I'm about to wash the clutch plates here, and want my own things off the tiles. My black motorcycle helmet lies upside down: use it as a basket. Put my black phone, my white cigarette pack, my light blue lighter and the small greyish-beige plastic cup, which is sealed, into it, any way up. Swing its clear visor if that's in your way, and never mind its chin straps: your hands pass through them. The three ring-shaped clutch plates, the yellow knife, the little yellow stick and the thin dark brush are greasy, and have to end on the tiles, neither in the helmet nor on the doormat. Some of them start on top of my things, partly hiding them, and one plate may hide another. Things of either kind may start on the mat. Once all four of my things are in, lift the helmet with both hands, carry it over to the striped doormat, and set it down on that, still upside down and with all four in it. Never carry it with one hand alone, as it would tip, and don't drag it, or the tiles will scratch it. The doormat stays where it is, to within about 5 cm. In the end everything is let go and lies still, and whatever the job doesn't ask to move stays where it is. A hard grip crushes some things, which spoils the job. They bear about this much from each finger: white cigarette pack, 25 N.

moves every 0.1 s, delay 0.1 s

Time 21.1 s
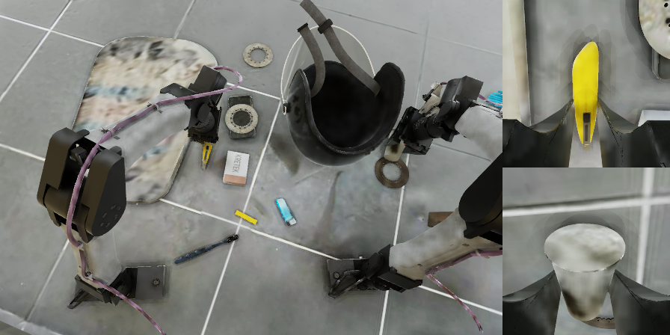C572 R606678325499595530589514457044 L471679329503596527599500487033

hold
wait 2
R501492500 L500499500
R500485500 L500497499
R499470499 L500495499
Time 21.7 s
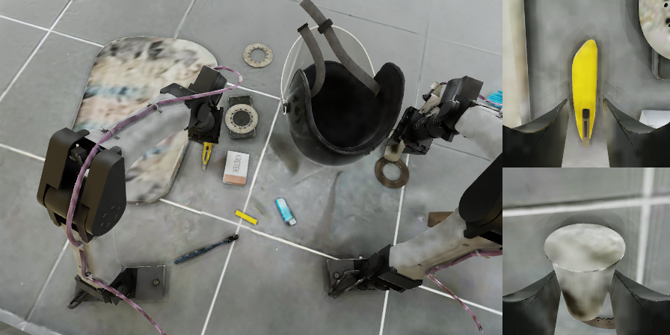C572 R606678324499596529589514457044 L471679329503596527599500487033

R500455501504499498490 L499494499
R502445505508499496490 L499493499
R502436508513498494490 L500491500
R500434507514497494490 L500489500
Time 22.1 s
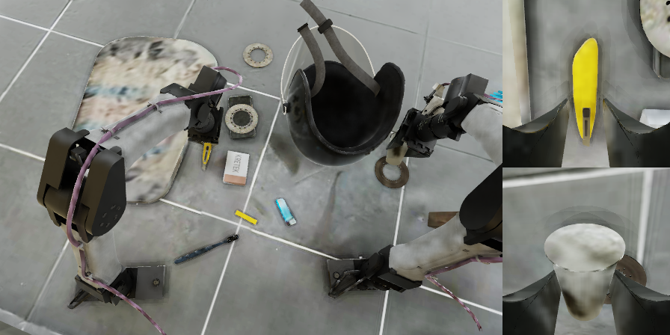C572 R604670320498596526589514457044 L471679328503596527599501487033

R497435502513496494490 L501487501
R499449503510497495490 L502487503
R498450502510497494490 L503485505503500499500
R496448499510497495490 L503483506503500498500
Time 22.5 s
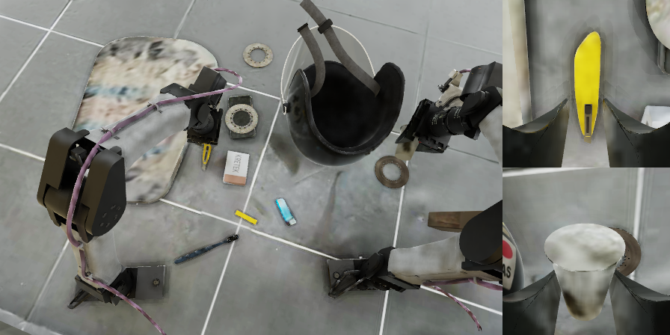C572 R602657319500595532591514460044 L470679327502597525599501487033

R493440496511497494490 L503481507504500498500
R497447501512497494490 L504480507504500498500
R496447501512497494490 L506478509504500498500
R493448496510497495490 L506475510505501498500
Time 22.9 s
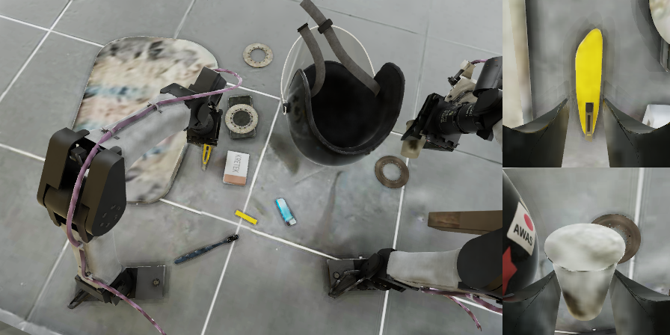C572 R600646316501593538592514463044 L469679326501597523599502487033

R490443493510497495490 L508473513506501497500
R494449498511498494490 L506476511505500497500
R491450499512498494490 L507476512505501497500
R486451496511498495490 L507475512505501497500
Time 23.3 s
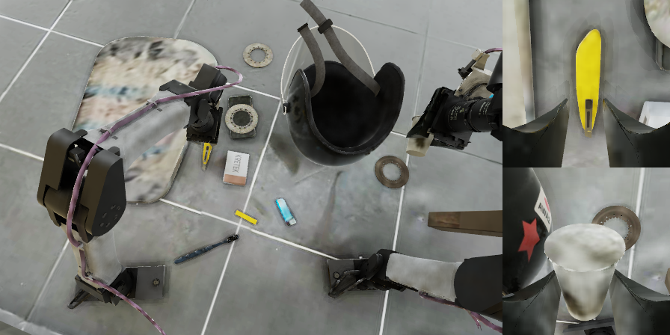C572 R596636314503591542594512467044 L470676328501597524599502487033

R481446493511498495490 L508474513505501497500
R488453496511499495490 L507477511505501498500
R483457499511500495490 L509478513505501498500
R475463500510500496490 L509478513505501498500
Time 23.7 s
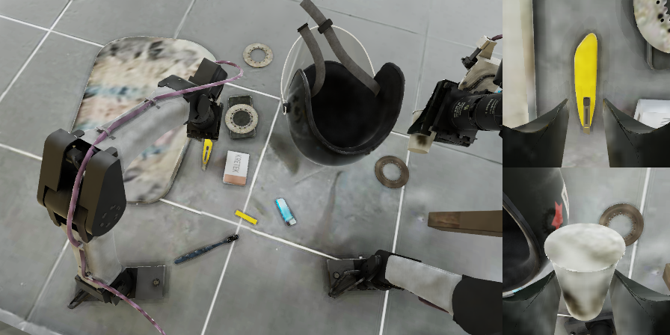C572 R590626312504588547596510473044 L471673329502597526599501487033

R469463500510499496490 L511478515505502498500
R467467505511500496490 L512481515504502498505
R467473509511502496490 L513483516503503499505
R467480512510502497490 L513486515503503499500
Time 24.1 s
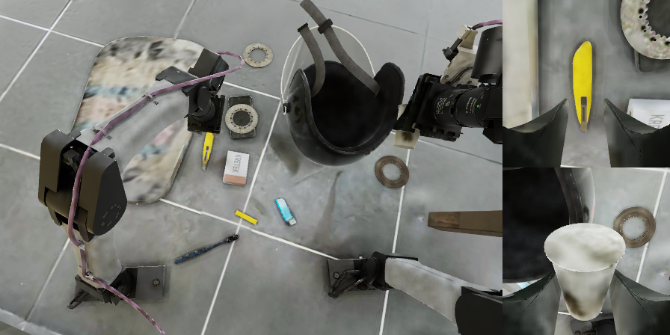C572 R577622313503586551598508481044 L473668333503596529599500487037

R472487519510503497490 L514487515503503499500
R476495524509504498490 L514487514503503499500
R477504527507504498490 L515487514503503499500
R486505518504504498490 L512489510503503499500
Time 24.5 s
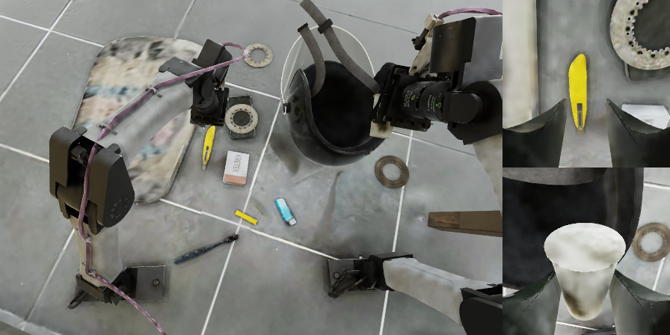C572 R565622321504581558599507484044 L475666337504595530599500486037

R490511518502504498490 L512489511503503499505
R492515522503504498490 L513488511503503500505
R489520528503502498490 L515487514503503499500
R493516518501502498490 L513489510503503499500
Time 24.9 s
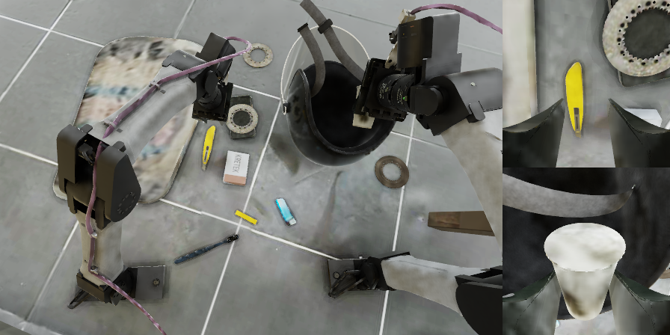C572 R560628328505580560599505484044 L477665340504595531599500485042

R495516518502502498490 L512490510503503499500
R496517523504503499490 L512490510502503499500
R496523528503502499490 L514489512503503499500
R498519518 L513491510503503499500
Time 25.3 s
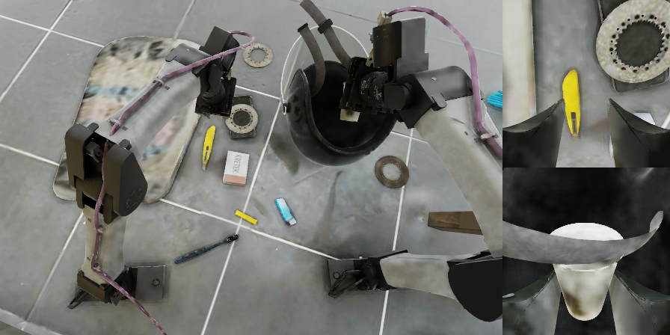C572 R558636336505579561599505485044 L479664343505595532599500485042

R499520517501502498490 L512491508502503500500
R499519522503503499490 L511491508502503500500
R498525526503503498490 L512491510503503499500
R500521517501503498490 L510492507503503499500
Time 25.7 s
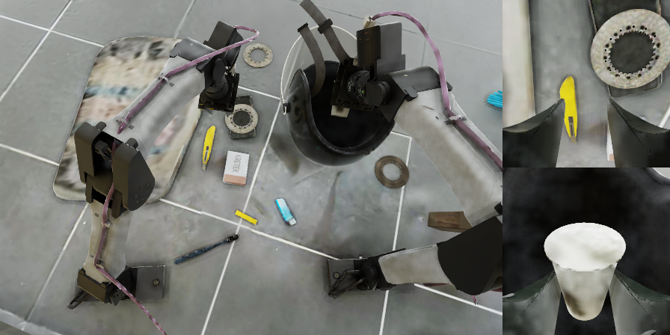C572 R556644344506578562599504485044 L481663346505595532599500484042

R500522515501503498490 L510492506502503499500
R499519517503504499490 L510493505502503500500
R498521519503504499490 L510493506502503499500
R498522514501504498490 L509494504502503499500
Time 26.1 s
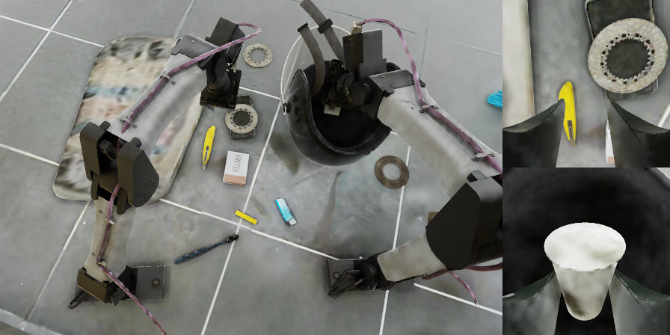C572 R555653349508578563599503484044 L482662347505594533599501483042

R500512509501504499490 L508494503502502499500
R501507508502503499490 L509493503502502499500
R502505508503503500490 L509493504502502499500
R503507507502503500490 L509494504502502499500
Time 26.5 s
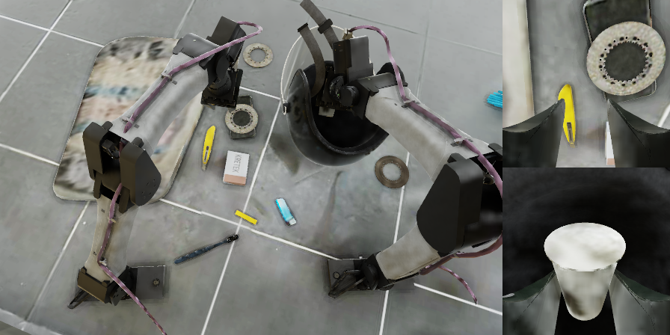C572 R554659352509577563599503483044 L482662348505594533598500483042

R503508504501503499490 L508494503502502499500
R503506505501503499490 L508494502502503500500
R503504505502503500490 L508494502502503500500
R503503505502503500490 L508494503502503499500
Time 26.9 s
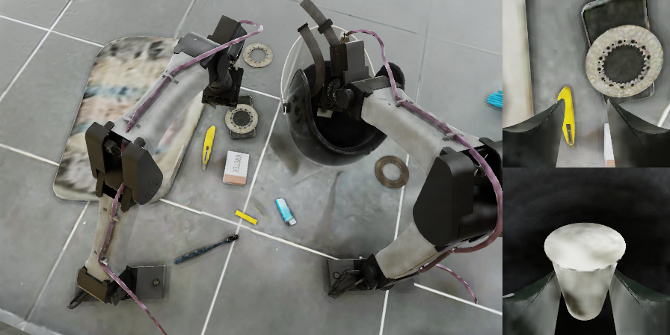C572 R554662353509578562598502483044 L483662349506594534598501482042

R504504505501503500490 L508494503
R504502505501503500490 L508494503
R504500504502503500490 L507494502
R504497504502503500490 L507494501
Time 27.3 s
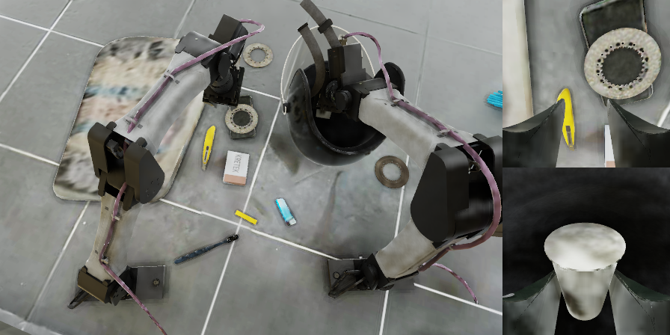C572 R554664353509578562598502483044 L483662349506594534598501482042

R504496503502503500490 L507494501
R504496503502503500490 L507494501
R504496503502503500490 L506495500
R504496503502503500490 L504498499
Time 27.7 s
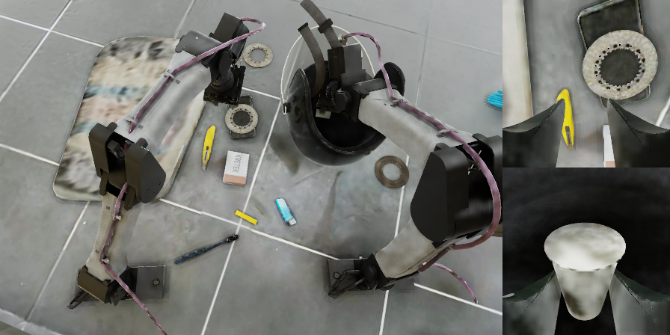C572 R554664353510578562598502482044 L484661350507593535598500481042

R504497502 L502499499
R503497502
R501497501
R500498501
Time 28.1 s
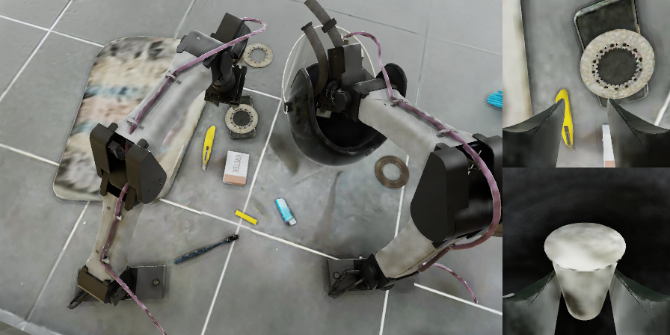C572 R554664354511577563598502480044 L485661350507593535598500480042

R500498501
R500498501
R500498500
R500498501
R499498501
R499498500
R499498500
hold
R500498501
R500498501
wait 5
R500498500500499500515
R500498500500499500515
